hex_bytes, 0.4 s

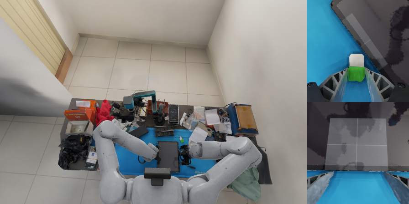R 208 1258 192, -38 92 0, 2 0 100, 82. L 1 1257 200, 9 99 10, 78 -1 -63, 28. Camera 1273, 0 88 47, 100 0 0

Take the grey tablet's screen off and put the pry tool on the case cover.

7E48077FB7F9A387FC0167E57C87F47AF809A72FE4
